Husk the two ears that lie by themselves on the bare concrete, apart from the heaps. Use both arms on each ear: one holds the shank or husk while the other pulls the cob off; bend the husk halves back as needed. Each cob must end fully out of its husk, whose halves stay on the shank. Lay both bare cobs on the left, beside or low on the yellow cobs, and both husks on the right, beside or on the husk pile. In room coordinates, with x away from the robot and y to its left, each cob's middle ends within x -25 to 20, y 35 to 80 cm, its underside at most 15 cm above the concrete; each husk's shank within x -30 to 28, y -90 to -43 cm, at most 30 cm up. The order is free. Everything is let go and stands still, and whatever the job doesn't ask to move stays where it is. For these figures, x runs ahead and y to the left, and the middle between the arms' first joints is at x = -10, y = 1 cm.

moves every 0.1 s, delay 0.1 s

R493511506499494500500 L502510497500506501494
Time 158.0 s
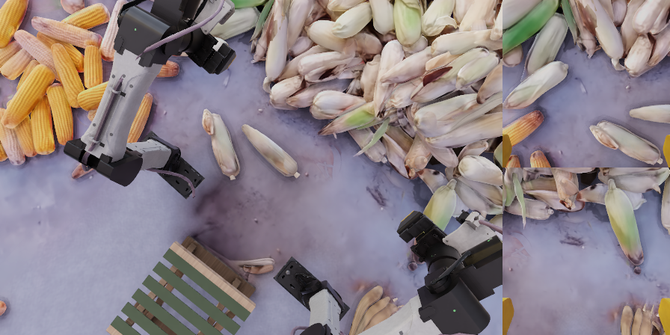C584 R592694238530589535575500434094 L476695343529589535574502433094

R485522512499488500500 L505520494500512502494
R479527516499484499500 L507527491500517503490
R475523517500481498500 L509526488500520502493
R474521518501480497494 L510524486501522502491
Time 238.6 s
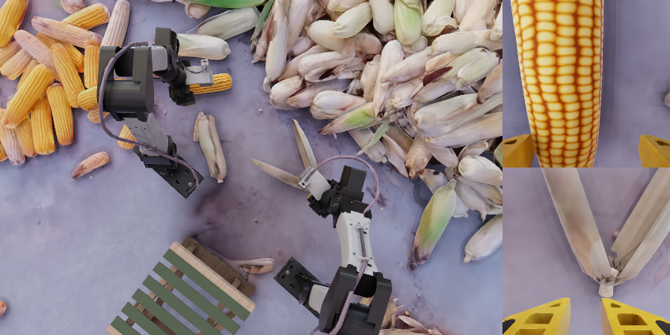C584 R540772265472593523565501576024 L450783343526597498516494402064

R468511516496496497515 L496465517508501499500
R468511517496495497510 L496465516508501499500
R468511518496495497515 L496465516508501499500
R468511518496495497511 L496465515508501499500
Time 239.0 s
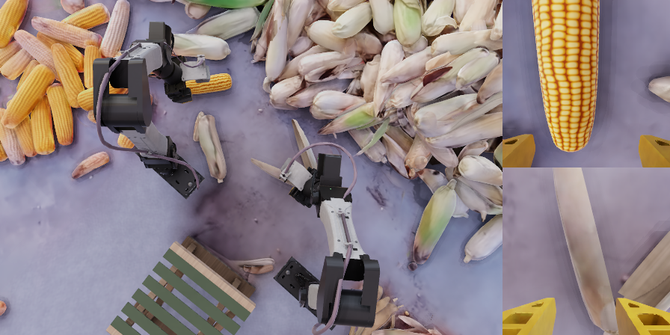C584 R529772272471594520557500582043 L448775343526597499517494402064

R468512516496495497515 L496465515507502499500
R468513515495495496511 L495465515507502499500
R470520512495496496512 L496473516508502499500
R472527512495496496508 L498481515508501499500
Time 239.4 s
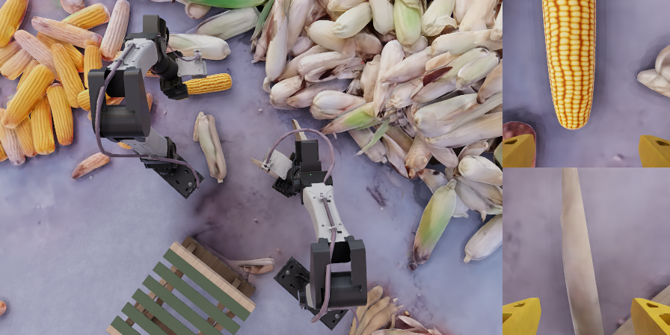C584 R518773279470594517549500587062 L447767344526597499516495401064

R480538507495499497500 L499487512507501499500
R486544506497501497500 L499488511506501499500
R492543500497502497500 L499488511506501499500
R495540496496502497500 L499488511506501499500
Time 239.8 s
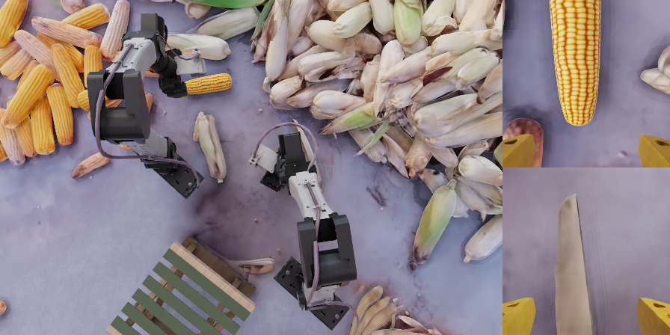C584 R512782283470594516547500588065 L447767345526597500516496401064

R498536493496502497500 L500490509505501499500
R500535491495502497500 L501494506503501499500
R500528489495502497500 L501497502
R500522488495501497500
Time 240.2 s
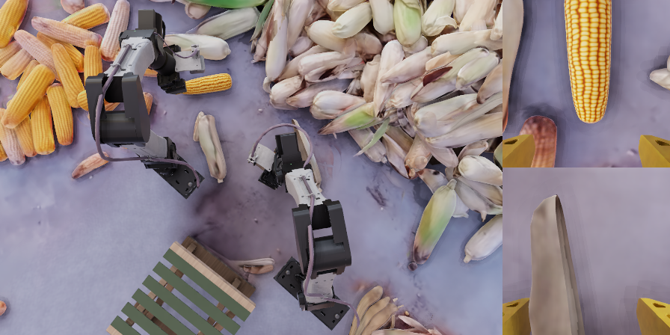C584 R511789284470594516548500588065 L447764347526596504515500401064

R500517489496501497500
R500517489496501497500
R500517489496501497460
R500517488496501497460
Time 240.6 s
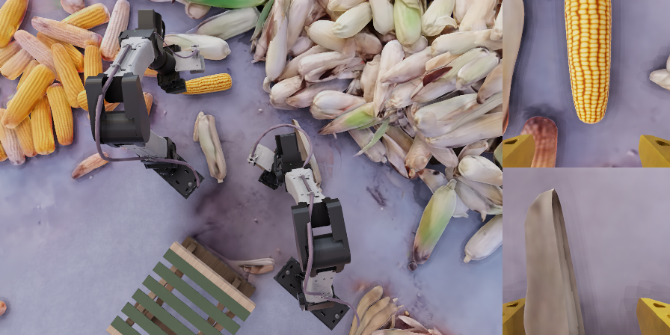C584 R511789284471594516548500588046 L447764347527596504515500401064

R501514488495501497460
R502510490496501498473
R502506494498501499478
R502505495498501499478
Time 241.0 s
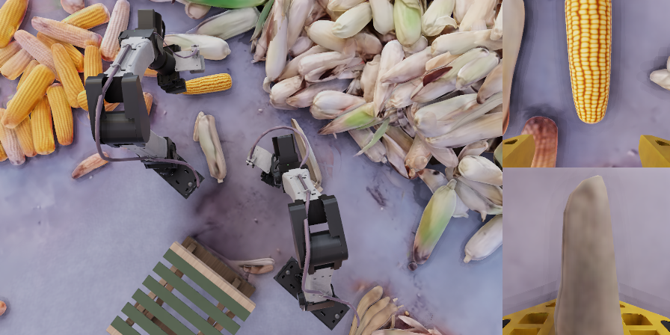C584 R511792283473595514548501588023 L447764347527596504515500401064

R502505495498501499478
R503496494
R504487494
R504480496
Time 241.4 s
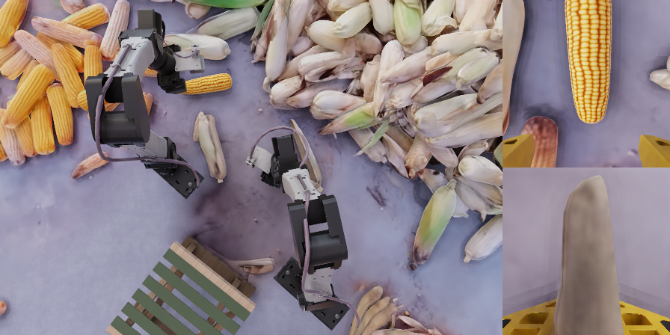C584 R511792282474596513548501588023 L447764347527596504515500401064

R503474499
R501468507504500502490
R499468514507500503490
R499468517508500503490
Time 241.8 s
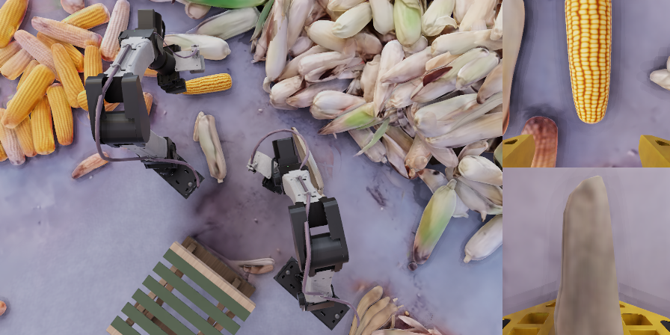C584 R512791277475597507548506587023 L447764347527596504515500401064

R499470516508500503490
R499468516508500503490
R499467516508500503490
R500467516508500503490
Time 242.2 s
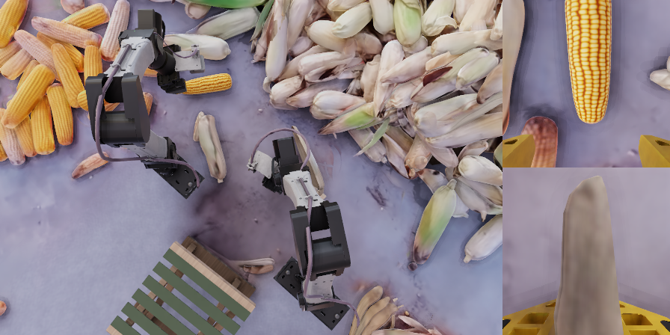C584 R513788277475597507548506587023 L447764347527596504515500401064

R500469517508500503490
R500472517508500503490
R499475517508499503490
R498475517508499503490
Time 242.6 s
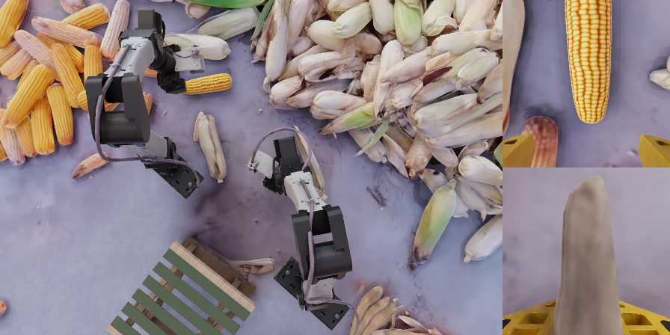C584 R513786276475597507549506587023 L447764347527596504515500401064

R498475517508499503490
R498475517508499503490
R498478516507499503490
R497485513505499502490
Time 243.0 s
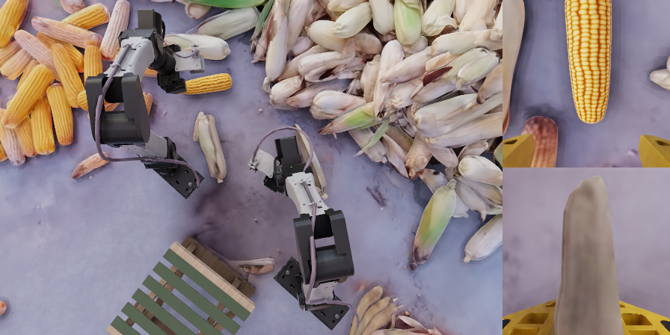C584 R513782278474596510549504587023 L447764347527596504515500401064

R497492509503499501490
R498497504
R499499501
hold
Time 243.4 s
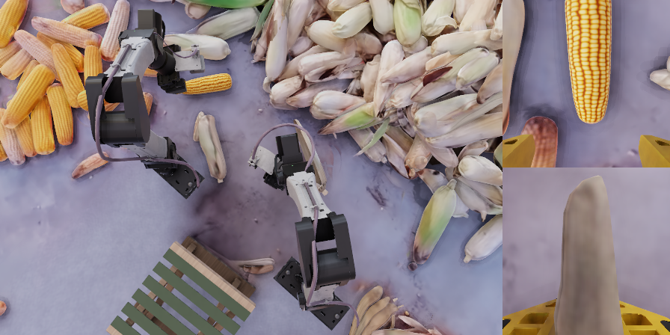C584 R513781280473596512549503587023 L447764347527596504515500401064

hold
R508490495501505500490
R517480490501511500490
R526474483500516500490
R530478475497519500490
R532486471495521499490
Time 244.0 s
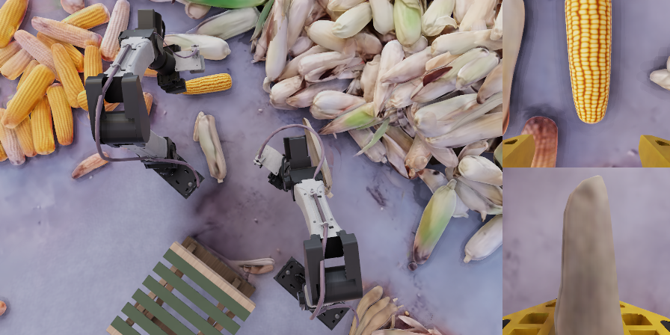C584 R518770279473594519558499582023 L447764347527596504515500401064

R533490470495522499490
R535493470495522498490 L505500493500506501500
R537495469495522498490 L510500486500513502500
R538499469495522498490 L514500479500518502507
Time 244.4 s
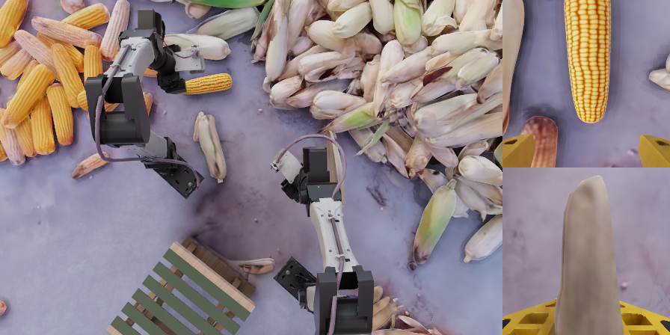C584 R528762272477594524573501568023 L448763347527596504512501401064

R539503468495522498490 L517503474500522503507
R539507467495521498490 L516507469498523503507
R538509466495521498490 L514509466497523504500
R537510465494520498490 L513510466497523504505
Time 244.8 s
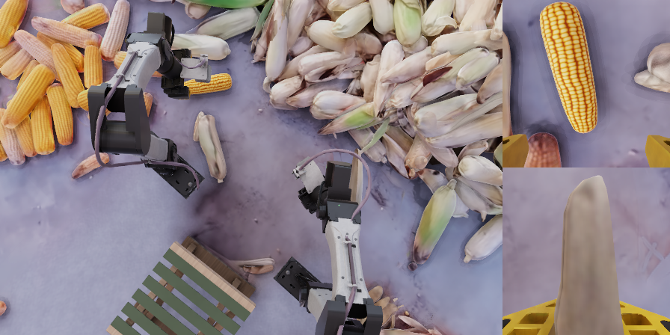C584 R541759265482594529586500551023 L453762341526597501491503400074

R537510465494520499490 L512510466498524504500
R537511466494520499490 L511510466498524505505
R536511466495519499490 L510510466498524505500
R534511466494518500490 L509510466498523505505
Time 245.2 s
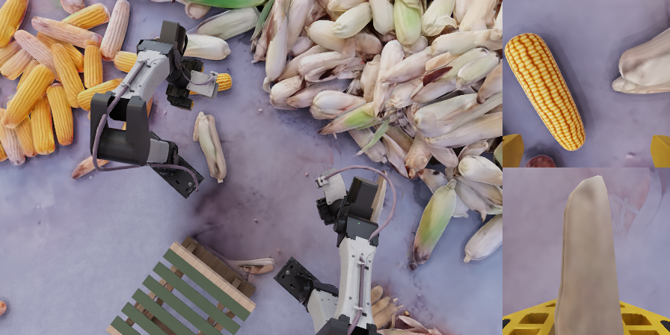C584 R553758257489594532595500532023 L458762334523597496468504405080

R534511465494518500490 L507511466497523505500
R533511466495517500490 L506511465497523505500
R531511466495516501490 L505511465497523505500
R530512467495515501490 L504511465498523505500
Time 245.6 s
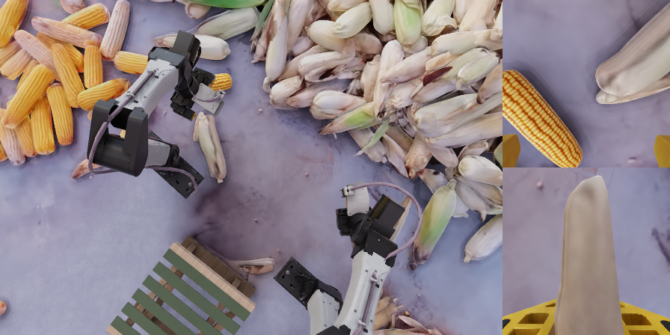C584 R566757249497594534599500510023 L462762326519598491448503415083

R529512468495514502490 L504512466498523505500
R528512468495514502490 L503513466498523505500
R527511469496514503490 L501513465497522506500
R528510472497513503490 L500513465497522506500
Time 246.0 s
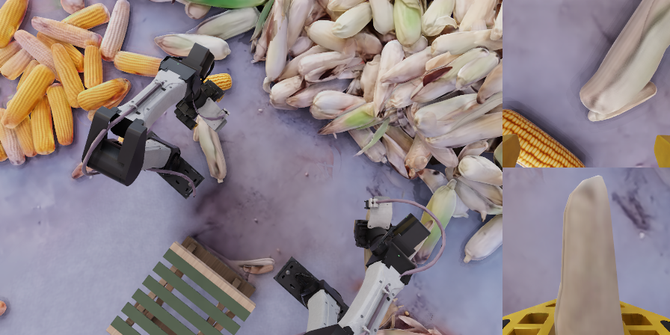C584 R578757239504595532600499491023 L466764318515598488429502429083

R529510474497513504490 L499513465498522506500
R531509476497513504490 L498513466498522506500
R533507478498513503490 L496513466498522506500
R533507478499514503490 L495513466498522506500
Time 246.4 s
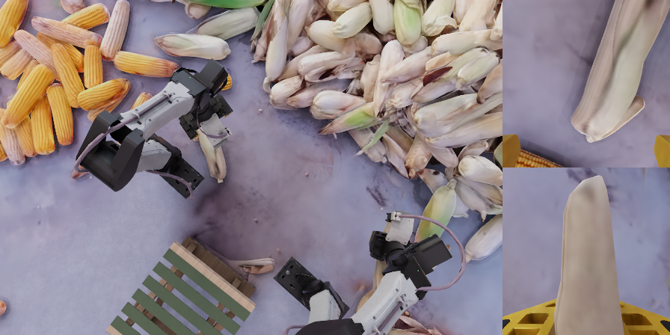C584 R589758231509595530597500474023 L469765309510598486415501447083

R533508478499515503490 L494514466498522507500
R534508478499517503490 L494514467499521507500
R536508479499518502490 L493514468499521507500
R537508479499519502490 L492512477499514506500
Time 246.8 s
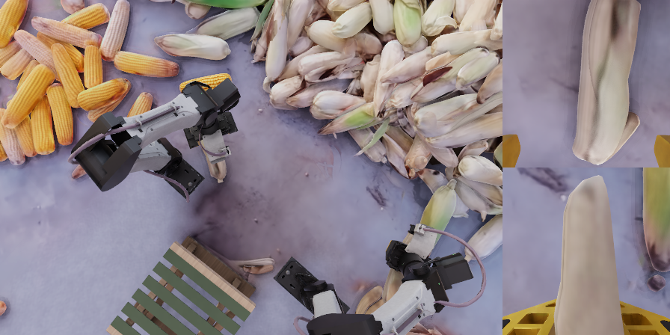C584 R601758224513595529591500458023 L470767300503599484405498469083

R537509478499520503490 L491510487500507505500
R537510477499520503490 L490509493500503504500
R537511476498521503490 L489508494500502504500
R537512475498521503490 L490508494499502504500
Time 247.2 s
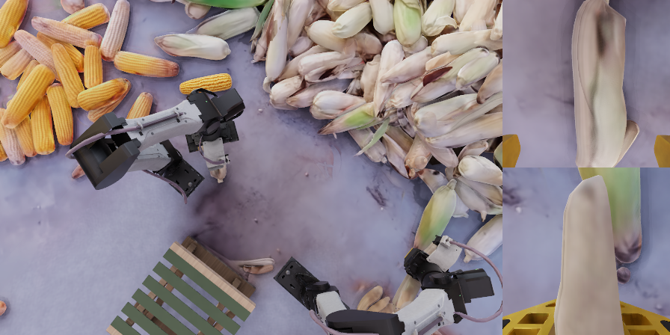C584 R613757218518594527581501441023 L470767298502599484403498474083

R537513474498522503490 L490508494499502504500
R538513473498522503490 L492507495499501504500
R537514473498522503490 L494505497499501503500
R537514473497522503490 L497503499
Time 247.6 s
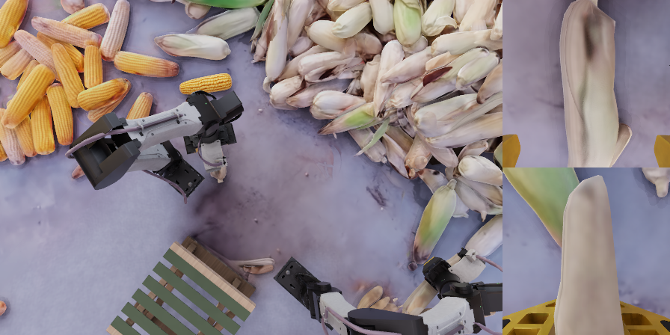C584 R626758211523594524568501427023 L468769296499599483403494475083

R537515473497522504490
R537516473498522504490
R536517472498522504490
R534518472498522505490
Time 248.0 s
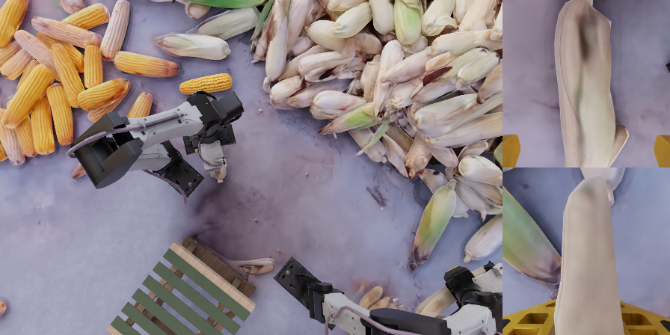C584 R639758204528594519553501415023 L468769296498598483403493475083

R534518473498522505490
R533518472498522505490
R533519472498523505490
R533520471498523505490
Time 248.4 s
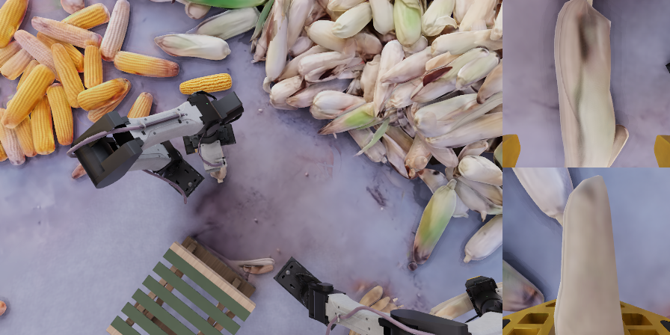C584 R652758197531594514536502407023 L468769296498598483403493475083

R533522471498523505490
R532524471498524505490
R532526471498525505490
R531530472498526505490
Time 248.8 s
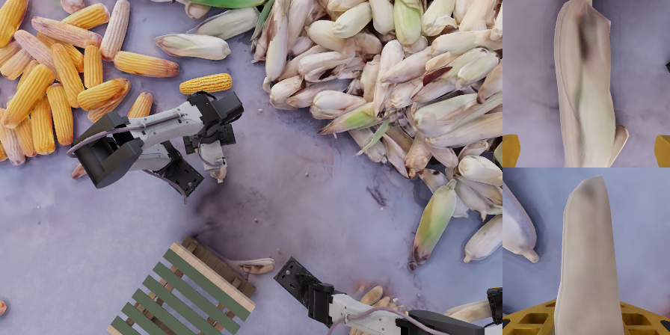C584 R664759190533594508517503401023 L468770296498598483403493475083

R531533472498527505490
R527540473498521505490
R525546474498514505490
R517554478498509506490
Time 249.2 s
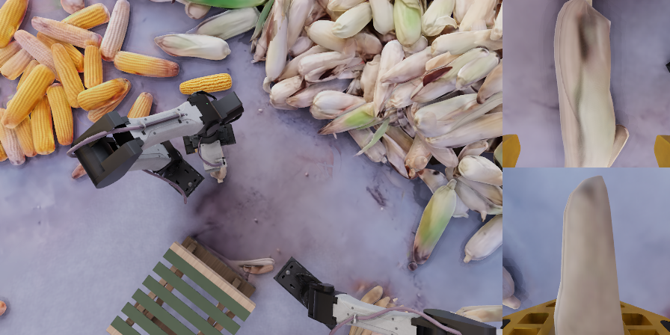C584 R676764184533594502498503400023 L468770296498598483403493475083

R512559481498506506490
R507560485498505506490
R506555488498504504490
R505549489497503503490
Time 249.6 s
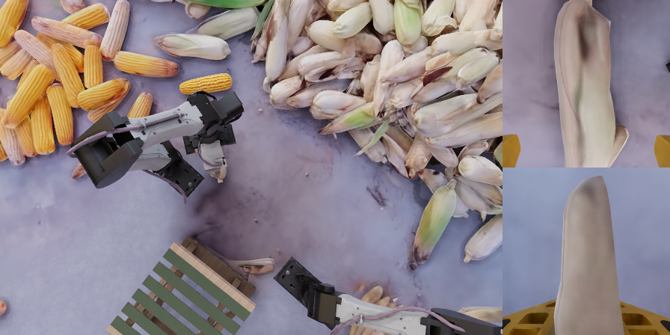C584 R680776180531595502496503400023 L468770296498598483403493475083

R501537491497503503490
R499534492498503503490
R498534492497503503490
R498537492498503504490
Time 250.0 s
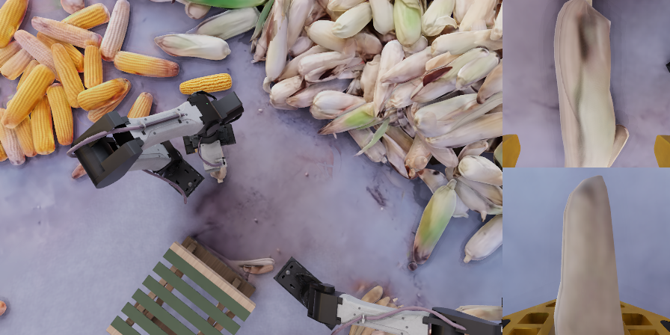C584 R682780180533595501495503400023 L468770296498598483403493475083

R495537492498503505490
R494536493498503505490
R495533493498503504490
R495533493497503503490
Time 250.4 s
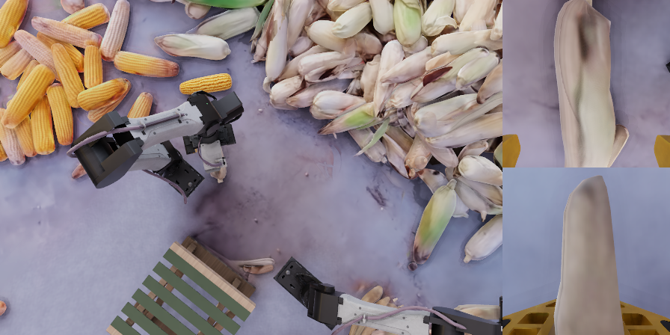C584 R682784179532595501495503400023 L468770296498598483403493475083

R494535493498503504490
R491536494498503505490
R489537494498503506490
R489534494498503506490
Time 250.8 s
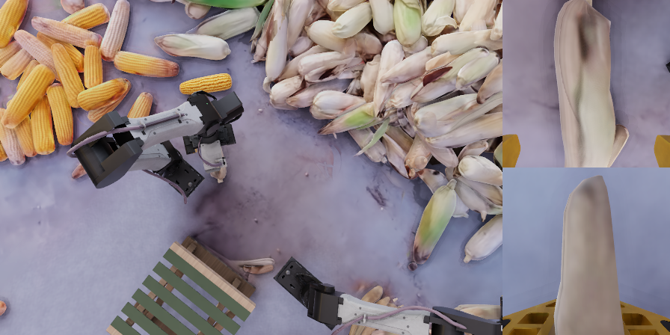C584 R684785179534594501495503400023 L468770296498598483403493475083

R489533494498503506490
R489532494498503506490
R489532494498503506532
R489532494498503506532
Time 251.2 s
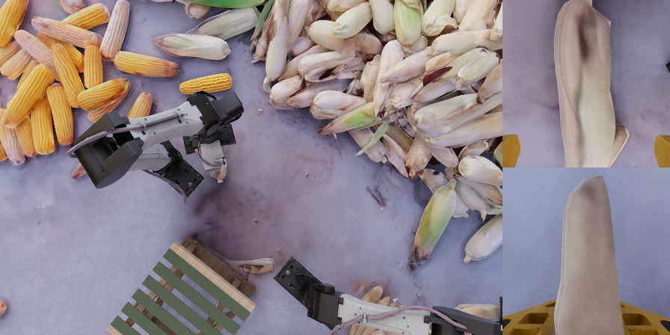C584 R683786179533594501495503400029 L468770296498598483403493475083

R490527495498502505524
R493517496499502504500
R495508498
R497503500
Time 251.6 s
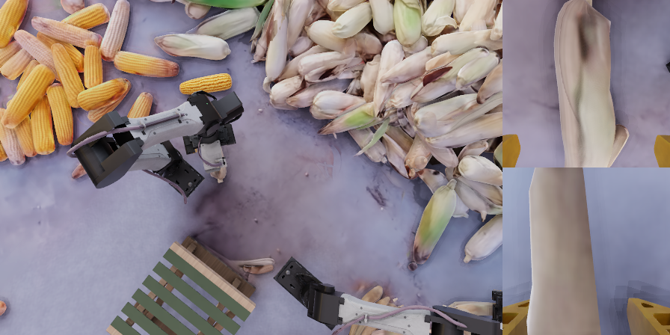C584 R681793178529596499493501400053 L468770296498598483403493475083

R498502501
R498501501
R498502501
R498502501
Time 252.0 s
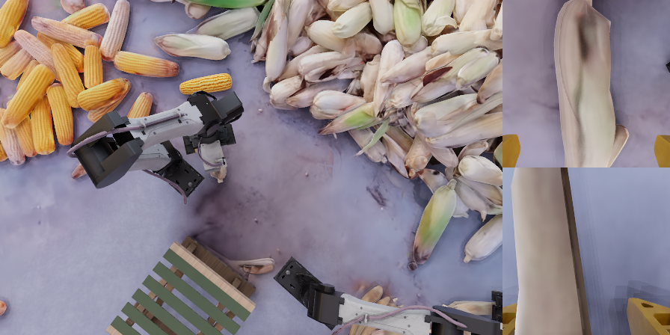C584 R681793178529596499493501400053 L468770296498598483403493475083

R498502501
R498501501
R498501501
R499501501
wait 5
R500486501500500499513 L500513498
R500472501500500499513 L500526497
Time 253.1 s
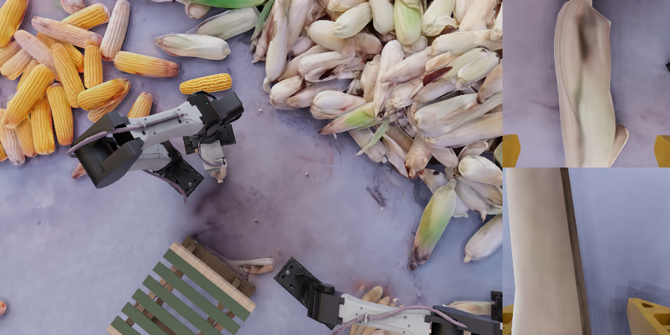C584 R680793178528596499493501400059 L469771297499599484403495475083

R501458501500500499506 L496535494
R506442501499500496500 L494536492
R511428502499500491500 L494528493
R520428501498500487500 L495515494
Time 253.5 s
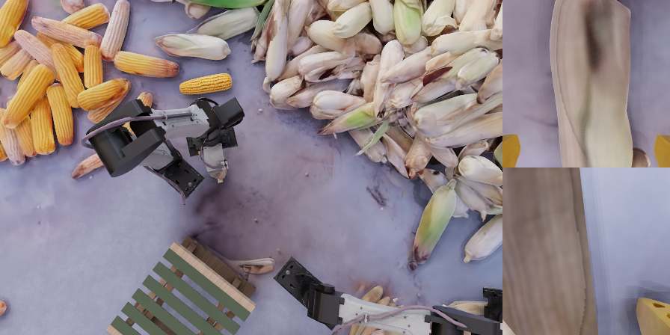C584 R674792178517599500493501400065 L468783296499599483403495476083

R516424503498500487500 L497510496
R499436508499494491500 L500512498
R486445515500488493500 L498515498
R479453521500482493500 L497510497500499502491
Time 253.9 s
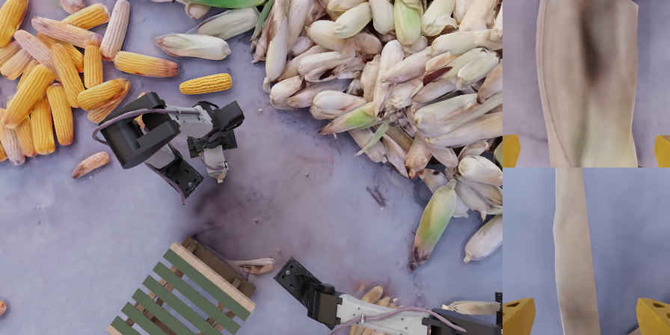C584 R672779179521598500494501400065 L468787296499599483403495476083

R479458526500479492500 L497504497500499502491
R477463530501478492500 L499501498500499501460
R476467532501478492500 L499500499500499500460
R475469532502478492500 L499500499500500500460
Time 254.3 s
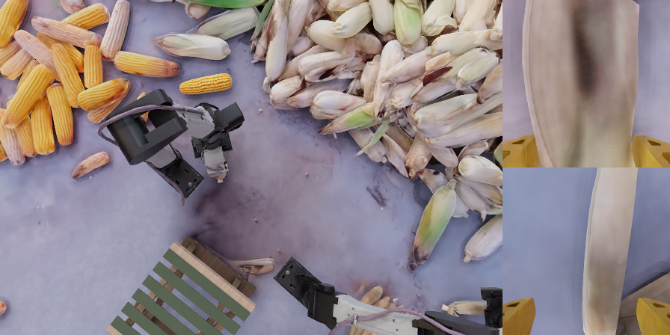C584 R661774185522598504511501401065 L467788295498598483403494476052

R474470531502479492500 L500500499500500500460
R475470531502479492500 L500500499500500500460
R475471531502479492500 L500500499500500500460
R475472531502478492500 L504487500
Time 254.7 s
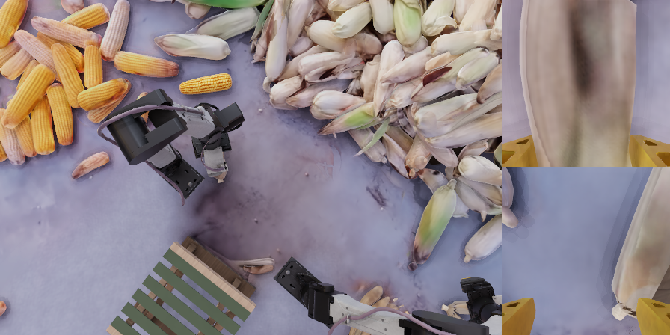C584 R649772192520597509529503404065 L467788295498598483403494476052

R474474531502479492500 L508474500
R474475531502479492500 L523469502500497502490
R474476531502479492500 L544471508501493500490
R474477530503479492500 L554481507500490502490
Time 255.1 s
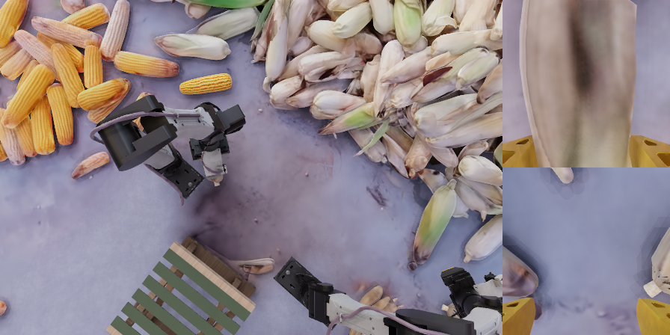C584 R637771199518597514545504411065 L470781293492598481404488476052

R474478530503480492500 L551490501498487506490
R473479530503481492500 L548496497496486509490
R473481531503481492500 L548496496496485509490
R472482530503481492500 L550496496496485508490
